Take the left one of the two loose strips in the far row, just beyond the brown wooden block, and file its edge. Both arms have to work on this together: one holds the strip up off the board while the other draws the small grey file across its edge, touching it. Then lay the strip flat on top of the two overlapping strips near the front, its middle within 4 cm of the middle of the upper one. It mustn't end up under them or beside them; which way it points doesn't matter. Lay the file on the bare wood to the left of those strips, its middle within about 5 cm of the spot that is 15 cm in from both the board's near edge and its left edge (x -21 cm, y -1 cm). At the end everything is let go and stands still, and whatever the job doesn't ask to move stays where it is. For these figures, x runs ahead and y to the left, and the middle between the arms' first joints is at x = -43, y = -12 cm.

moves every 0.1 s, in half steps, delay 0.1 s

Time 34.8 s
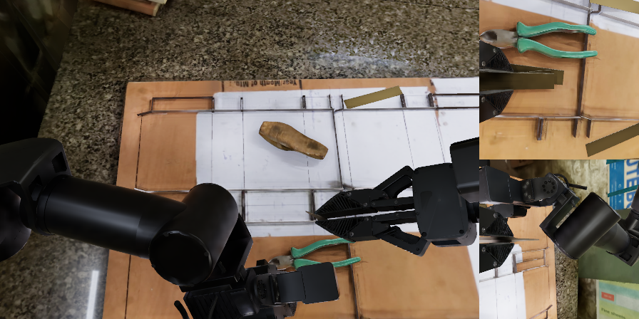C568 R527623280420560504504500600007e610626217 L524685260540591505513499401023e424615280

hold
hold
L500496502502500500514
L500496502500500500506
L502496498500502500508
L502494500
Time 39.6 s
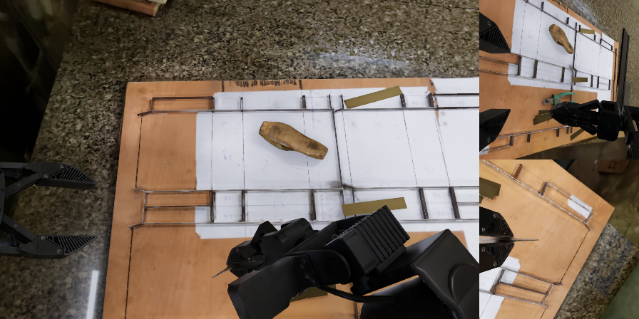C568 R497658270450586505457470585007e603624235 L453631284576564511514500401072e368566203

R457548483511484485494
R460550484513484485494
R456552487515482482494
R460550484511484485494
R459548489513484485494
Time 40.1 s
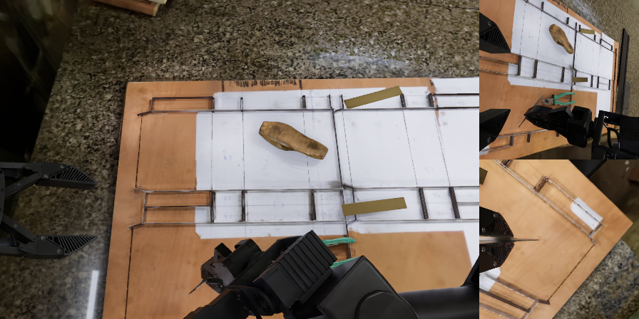C568 R487671266461591508442468575007e591626246 L453631284576564511514500401072e368566203

R461546492513486485494
R465540489512486487494
R476530495508490492494
R481526496508490490494
R482520500510490490494
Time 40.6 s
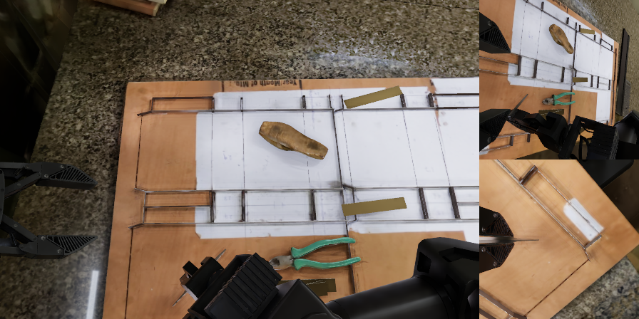C568 R479680264469594513431468565007e581627252 L453631284576564511514500401072e368566203

R484516500508490492494
R490514502507494494494
R493510504507496494494
R492510502505496495494
R492506502505496495494
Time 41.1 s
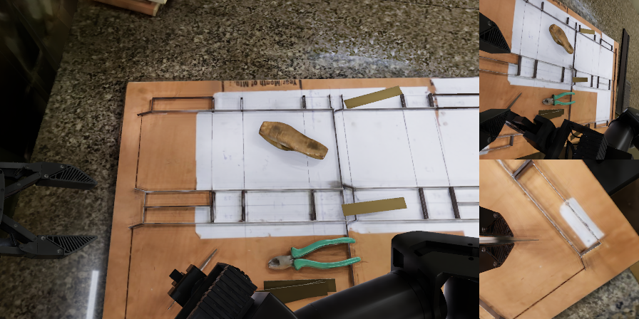C568 R477684263473595516426469559007e575626255 L453631284576564511514500401072e368566203

R497508503
R497510505
R499508506
R500504502
Re505506493
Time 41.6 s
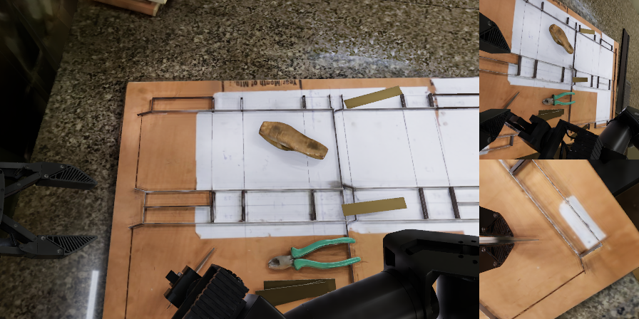C568 R476685263474595518425469558007e573626256 L453631284576564511514500401072e368566203

Re505506493
hold
hold
R500500502500500500514
R500498502500500500505
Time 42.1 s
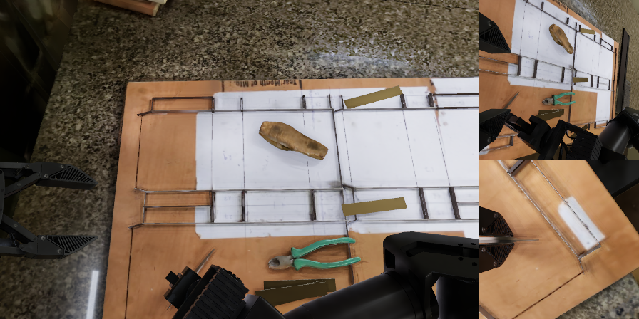C568 R476686263475595518424469558008e573627255 L453631284576564511514500401072e368566203

R500498500500500500512
R500498500500500500507
R500490498500500500513
R500484498500500500510
R505460503498510511524
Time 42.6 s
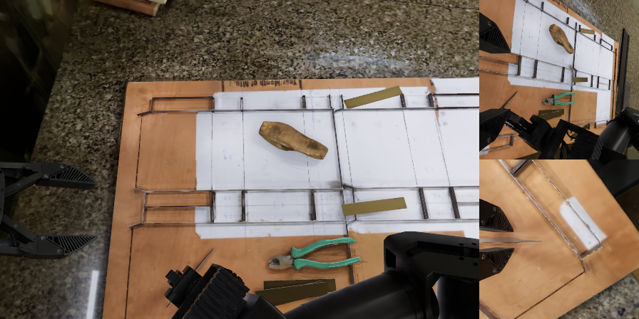C568 R476685263475595517425470558022e575627255 L453631284576564511514500401072e368566203

R511438506496520521520
R541424511495526524531
R563418517493526524522
R579418526493528524526
R586424526495528524517
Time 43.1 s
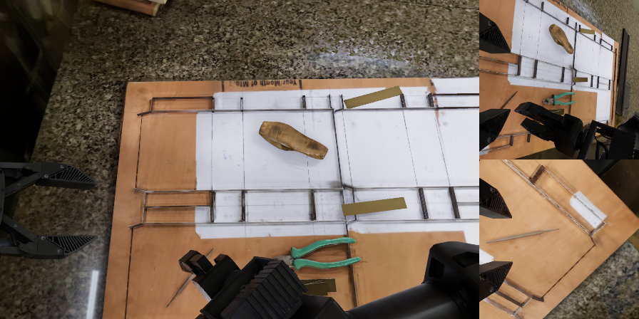C568 R486669267463591520443461572058e587626249 L453631284576564511514500401072e368566203

R572442521495528524511
R554458515495526524500
R528480506497516513500
R510494500499506504500
R499498496e500508490
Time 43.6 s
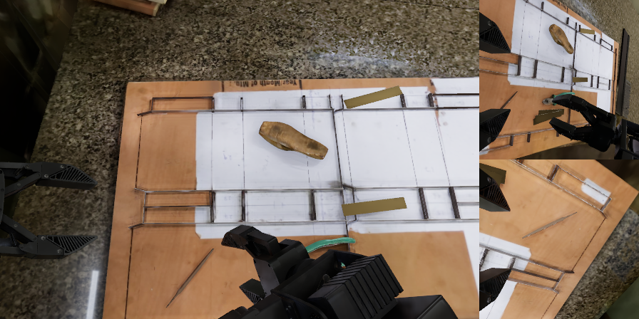C568 R499658271453585525465456583071e604624234 L453631284576564511514500401072e368566203

R497498497
hold
hold
hold
hold
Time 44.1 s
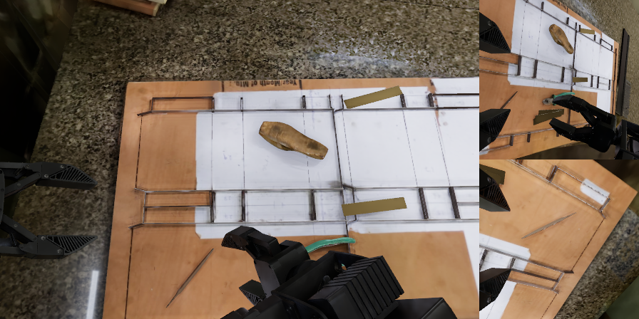C568 R499658271453584525465456583071e604624233 L453631284576564511514500401072e368566203

hold
hold
hold
hold
hold
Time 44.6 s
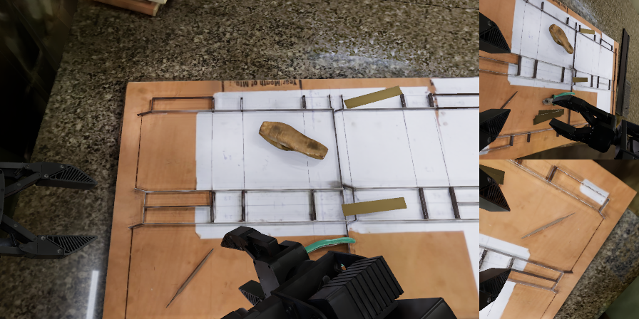C568 R499658271453584525465456583071e604624233 L453631284576564511514500401072e368566203

hold
hold
hold
hold
hold
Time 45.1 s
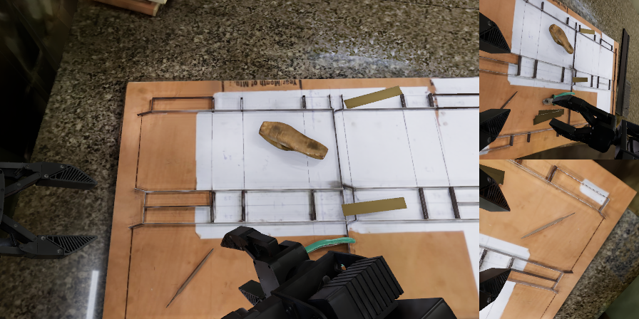C568 R499658271453584525465456583071e604625233 L453631284576564511514500401072e368566203

done
